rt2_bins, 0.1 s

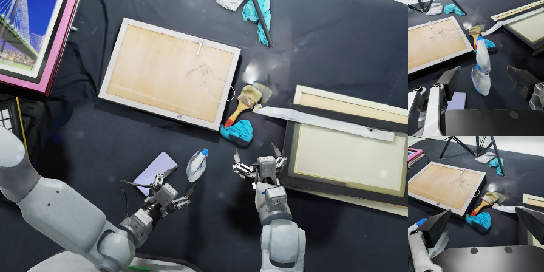R 414 -325 239, 78 23 -59, 27 -96 -2, 101. L 304 -141 203, 68 -45 -58, -55 -84 0, 74. Camera 290 -197 1246, 13 2 -99, 13 -99 0

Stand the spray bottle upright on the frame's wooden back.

0 128 128 128 128 128 128 0 135 121 123 127 126 129 70
